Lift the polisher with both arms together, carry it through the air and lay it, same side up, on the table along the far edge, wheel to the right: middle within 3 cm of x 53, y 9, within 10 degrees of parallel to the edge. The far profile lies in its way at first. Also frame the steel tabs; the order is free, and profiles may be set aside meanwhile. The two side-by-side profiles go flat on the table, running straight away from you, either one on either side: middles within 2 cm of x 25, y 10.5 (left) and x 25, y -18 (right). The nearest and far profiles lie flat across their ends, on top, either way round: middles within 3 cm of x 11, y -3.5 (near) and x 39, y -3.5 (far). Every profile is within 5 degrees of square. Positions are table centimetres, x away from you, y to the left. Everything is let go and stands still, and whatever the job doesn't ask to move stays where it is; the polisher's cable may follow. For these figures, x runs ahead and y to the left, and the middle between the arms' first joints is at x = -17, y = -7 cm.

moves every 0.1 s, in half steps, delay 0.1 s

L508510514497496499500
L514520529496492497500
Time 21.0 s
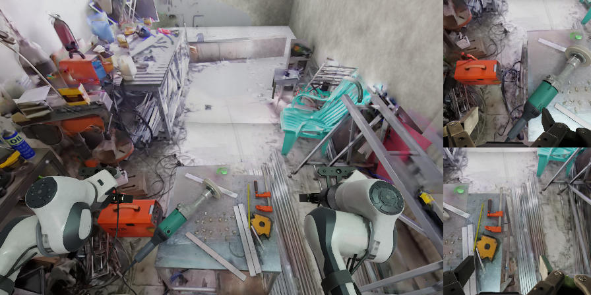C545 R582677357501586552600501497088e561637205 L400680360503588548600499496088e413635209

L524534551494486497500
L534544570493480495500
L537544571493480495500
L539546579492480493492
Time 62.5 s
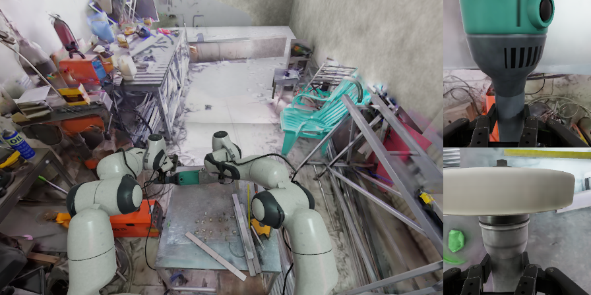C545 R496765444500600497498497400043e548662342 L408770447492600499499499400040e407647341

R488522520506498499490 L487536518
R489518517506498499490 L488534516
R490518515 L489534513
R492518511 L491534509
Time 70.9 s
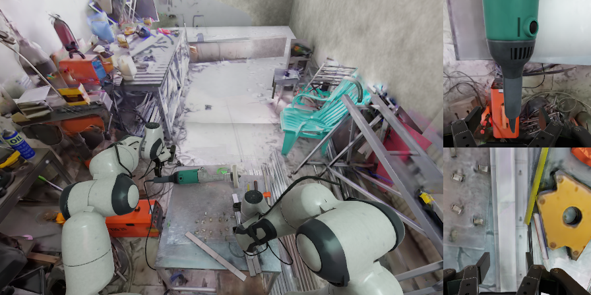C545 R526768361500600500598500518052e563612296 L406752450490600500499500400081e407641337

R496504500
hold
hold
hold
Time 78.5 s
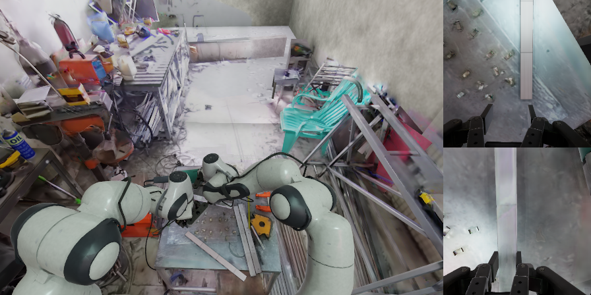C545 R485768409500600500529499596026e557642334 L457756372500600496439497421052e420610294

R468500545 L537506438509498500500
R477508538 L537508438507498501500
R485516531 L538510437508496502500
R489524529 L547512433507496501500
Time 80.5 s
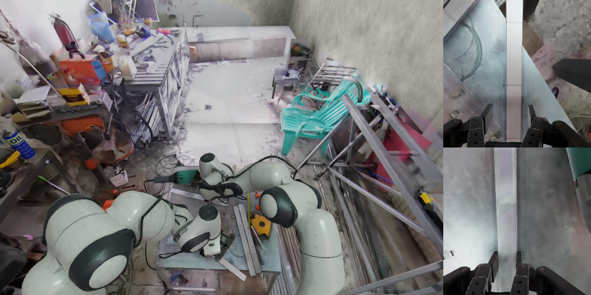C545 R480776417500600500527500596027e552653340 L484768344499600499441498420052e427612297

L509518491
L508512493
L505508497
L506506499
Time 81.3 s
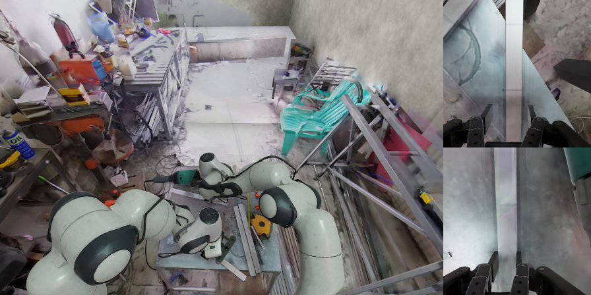C545 R480776418500600500526500596027e552654340 L486770343499600500441499420052e428613299

R500502496 L498504497
R500502496 L496502497
R500502496 L495500496
R500502496 L495498496
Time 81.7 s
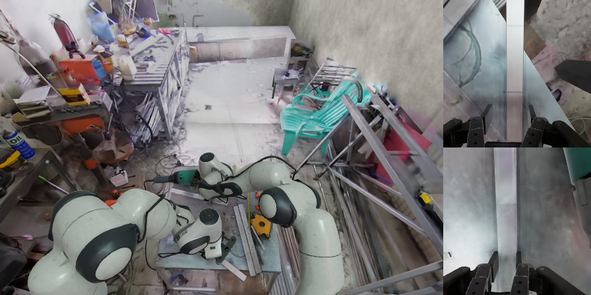C545 R480776418500600500526500596027e552654340 L486771343500600500440500420052e428614300

R500502496 L496498497
R500502496 L497498499
R500502496 L497496499
R500502496 L498496501
R500502496 L498496501
R500502496 L498496501
R500502496 L498496501
R500502496 L498496501
R500502496 L498496501
R500502496 L498496501
R500502496 L498496501
R500502496
R500502496
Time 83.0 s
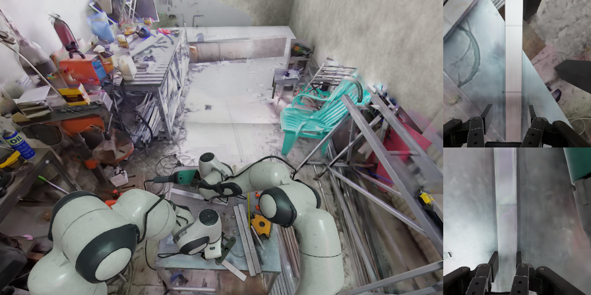C545 R480776418500600500526500596027e552654340 L486771343500600500440500420052e428614300

R500502496
R500502496
R500502496
R500502496
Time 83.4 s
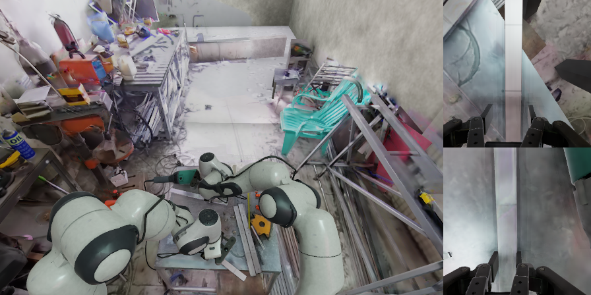C545 R480776418500600500526500596027e552654340 L485771343500600500440500420052e428613299

R500502496
R500502496499500498517 L500508496
R500502496499500498517 L500514496
R500502496499500498517 L501518493
R499500498500500500513 L503524496
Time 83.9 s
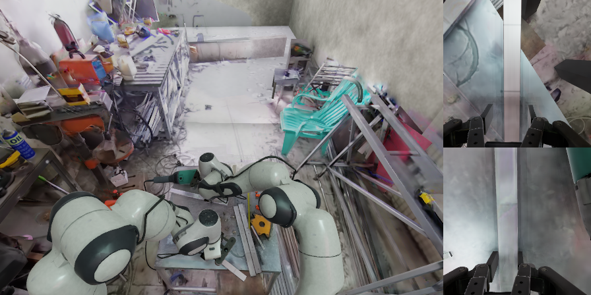C545 R480777417501600499526501597037e551654340 L485771342500600500441500420052e428613299

R499492507 L503528498
R500500500500500500500 L500500500500500500500
L500500500
hold
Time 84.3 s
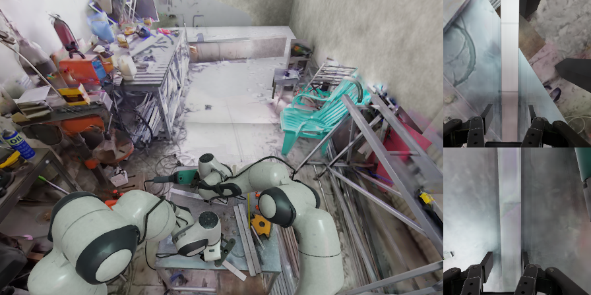C545 R480778416501600499526501597044e551654340 L485772342499600501441501420052e428614299

hold
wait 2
R500496500 L502504503
R500492500 L503510505496498497500
R500484500 L504516503
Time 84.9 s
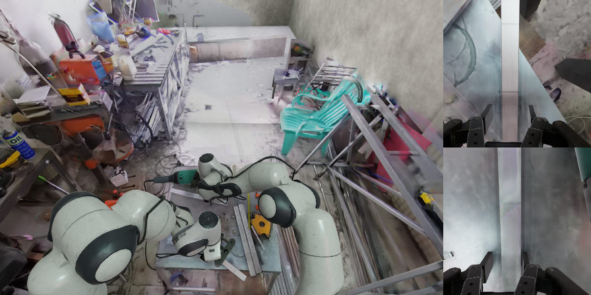C545 R480778416501600499526501597044e551654340 L485772342499600501441501419052e428614299

R500478500 L504522503
R500476500 L507522501
R500470500 L507524501
R499464503 L509526500
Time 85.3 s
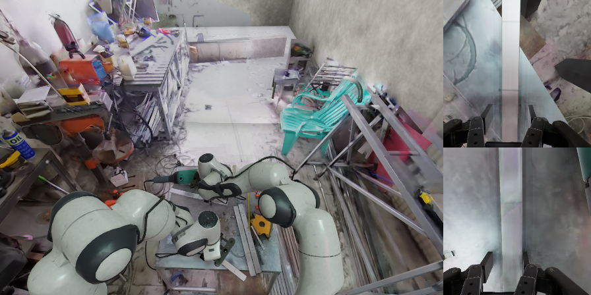C545 R480777416501600498526501597043e551654340 L484772342499600501441500419052e428614300

R500460504 L509528500
R500458504 L509528500
R502458503 L510526501
R504460503 L512524500
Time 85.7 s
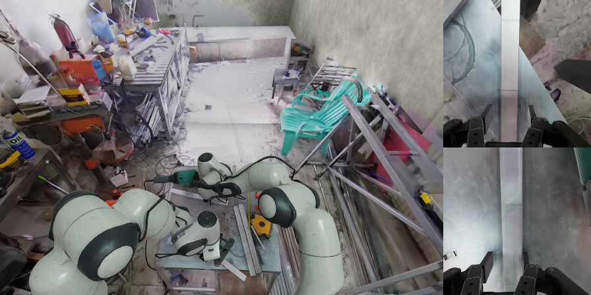C545 R479776416501600498526502597043e551654340 L484773342500600500442500419052e428614301

R505462502 L512522500
R506464499 L513520502
R506466499 L513518502
R505470497 L513518502
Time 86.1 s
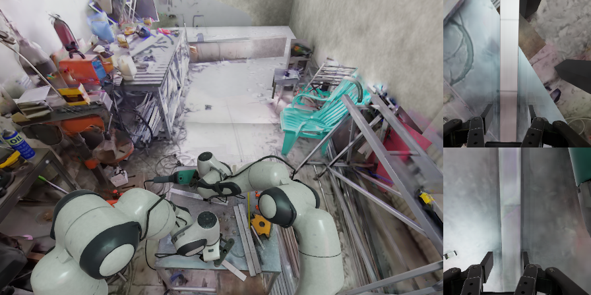C545 R479775417501600499526501597043e551653340 L484774342500600501441500419052e428615302

R506480494 L511512503
R504492491 L507508505
R504502491 L505502504
R503506494 L502498503
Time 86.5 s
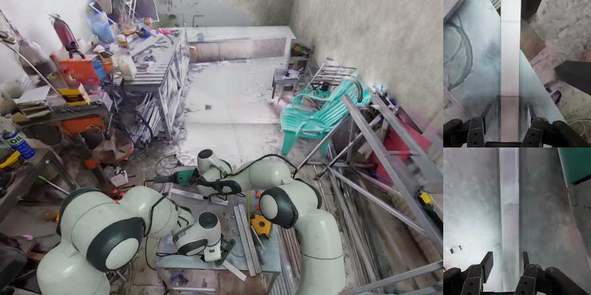C545 R480771417501600499526501597043e551651339 L485776342500600499441500419052e429616305

R499506498 L498496501
R497502502 L497496499
R494500506 L497496499
R494500506 L497496499
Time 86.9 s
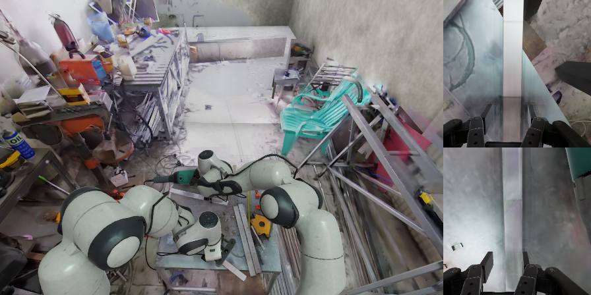C545 R480772416502600498526501597043e552651338 L486776343501600499441500419052e429616305

R494500506 L497496499
R496500505 L497496499
R497502504 L496496500
L496496500
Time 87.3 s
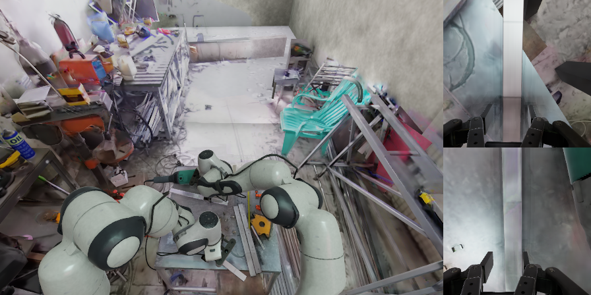C545 R480771416501600499526501597043e552650338 L486776343501600499441500419052e429616305

L496496500
L496496500
L496496500
L496496500
L496496497
L496498497
L495498496
L495500496
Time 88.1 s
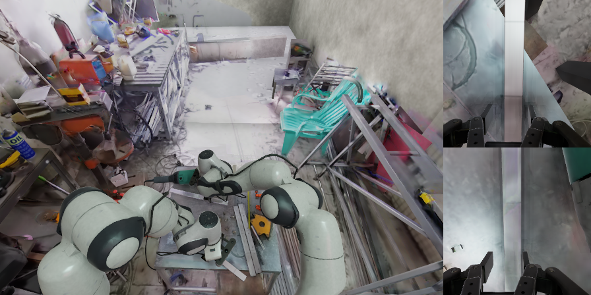C545 R480771416501600499526501597043e552650338 L486776343501600500441500419052e429616305

L495500496
L498500497
hold
hold
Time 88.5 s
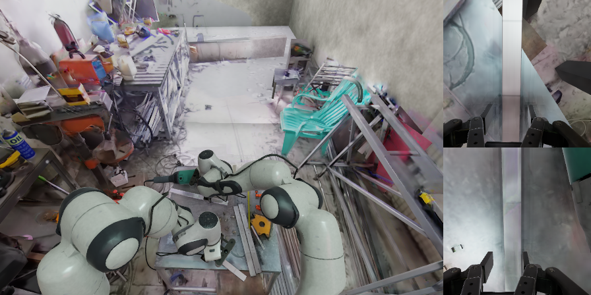C545 R480771416501600499526501597043e552651338 L485776343500600500441500419052e429616304

hold
L500500500498500501460
L500500500498500501460
L500500500500500500460
L501500502500500500465
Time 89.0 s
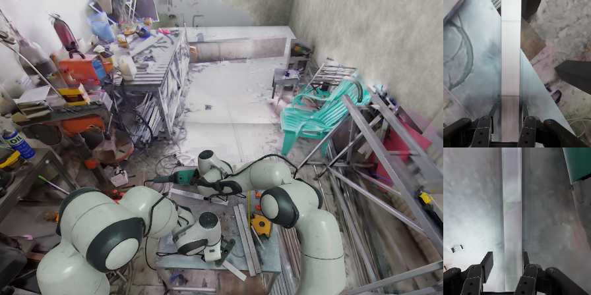C545 R480772416501600499526501597043e552651339 L485776342500600500441500419031e429616304

L501500502500500500474
L501500502500500500474
L501500502500500500474
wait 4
R504480495499504498500 L501480502
R507460492499508498500 L501462502
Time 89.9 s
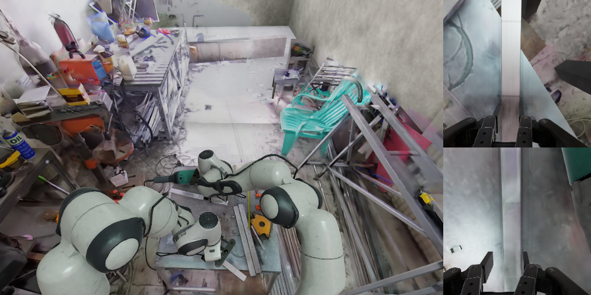C545 R480772417501600499526501597043e552651339 L485776342500600500441500419026e429616304

R522450478497516495500 L490436506
R539444463496522493500 L475418512
R561450441494530490500 L452428517503496501490
R580460421493536488500 L434446521505486502490
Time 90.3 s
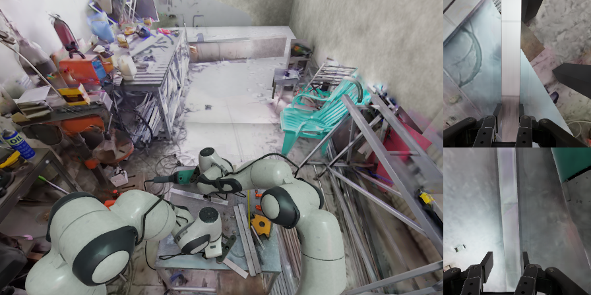C545 R480768417499600497531503595043e553648337 L485768343501600498443498418026e427613297

R582470418493534488500 L434466516504482503490
R587476410493534488500 L426480518503478501490
R588476408493534488500 L421486523502476499490
R587478406495536487500 L411486529501474497490
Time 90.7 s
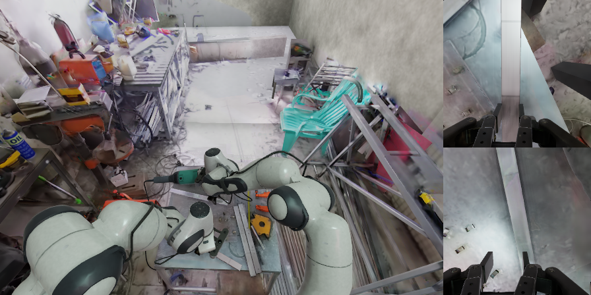C545 R490765408502600492545506589043e556641333 L476763346499600499453499412026e425609287

R568478425499528489500 L429488525501482497490
R567478424499528489500 L429486528502482499490
R567480419500530491500 L427484529502478499490
R574480411499534489500 L417484532502474499490
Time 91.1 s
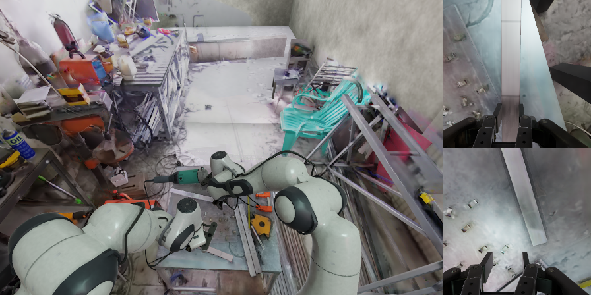C545 R498765399504599488556507583043e559634328 L465762349499600499465499406026e423608283

R564482426500528491500 L432486526501480497490
R566482422500528491500 L430486530501480497490
R565482416499528489500 L428486535501478497490
R571484406499532489500 L421486544502472499490
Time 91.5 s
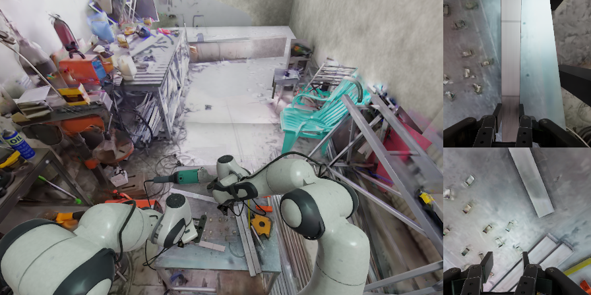C545 R506764390505599485565508575043e562628323 L454760354499600499478499402026e422608281

R558484422501526490500 L439488534502480499490
R557484418503526489488 L443488541500480500490
R556484412500526488488 L443488550500482500490
R561486400500530488489 L437488564500480500490
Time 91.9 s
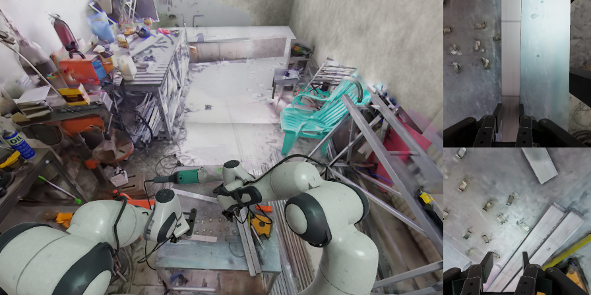C545 R512764381505598482573509567038e563623317 L444759359500600500490500401026e420608281

R551486419501524490500 L451490557500484500490
R552486416503524489492 L455494566500492500490
R552488412503524489492 L457500574
R555490401500526488492 L455504587
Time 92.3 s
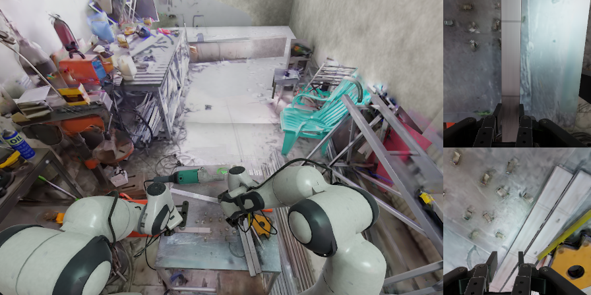C545 R517765371505598479580509560028e563619310 L436757366499600501498501400026e418608283

R548490418503522489500 L464510575
R552490416503522489493 L465514581
R553490414503524489493 L467516589496504497490
R556490403502526487493 L464516600496504497490
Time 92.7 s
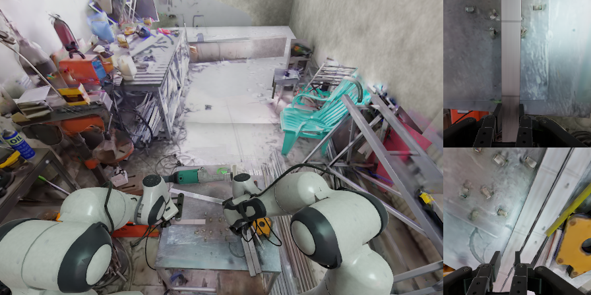C545 R521765360505597476585509552020e562615304 L430755375499600502500502400026e416609288

R550490422504522486500 L471516584496506497490
R554490420504522486492 L469520588495506498490
R554490415504524486492 L469520593495508498490
R558492406502526487492 L463520603496508500490
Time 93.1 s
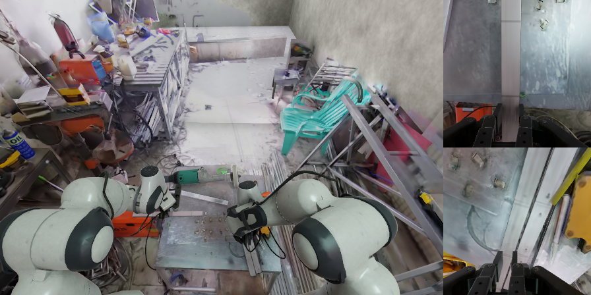C545 R526766349504596473589508544013e561613297 L426755386500600501501501400026e413611296

R553492423505522488500 L470520585497508499490
R557492421506524485492 L470522585497506499490
R558494415504526486492 L469524584497506499490
R559494412503526485492 L469522584497508499490
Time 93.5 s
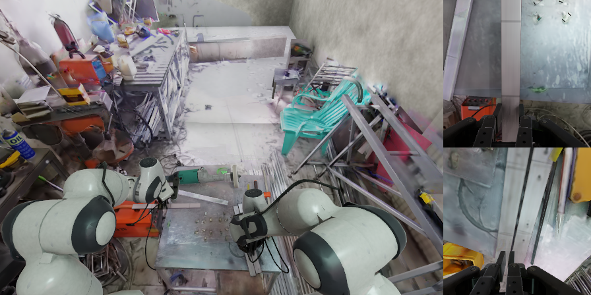C545 R530767338503595470594508534005e559610290 L423755397500600501501501400026e410614304

R556504407504524486500 L469520577497508499490
R549510411506520485500 L472522566496508500490
R541514418507516487500 L476522552496508500490
R534510438507510487500 L481522540497508502490
